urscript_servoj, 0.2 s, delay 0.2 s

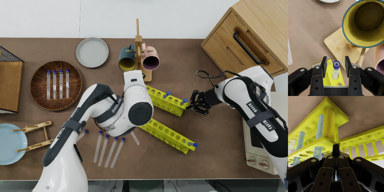R joints 1 17 0 -109 38 103 54, 534 -205 104, -27 60 -75, -92 -40 1, 0. L joints -26 19 -8 -103 34 140 -107, 656 72 155, 49 11 -87, 71 -62 32, 39. Camera 464 36 897, 16 -3 -99, -1 -100 2
servoj([0.0200, 0.2911, 0.0071, -1.9030, 0.6669, 1.8061, 0.9338]) # right
rq_move(254) # right
servoj([-0.4466, 0.3339, -0.1370, -1.8037, 0.5987, 2.4476, -1.8595]) # left
rq_move(143) # left

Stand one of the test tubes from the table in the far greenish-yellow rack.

servoj([0.0218, 0.3259, 0.0091, -1.8888, 0.6570, 1.8115, 0.9139]) # right
rq_move(255) # right
servoj([-0.4510, 0.3353, -0.1396, -1.8207, 0.6149, 2.4600, -1.8849]) # left
rq_move(144) # left
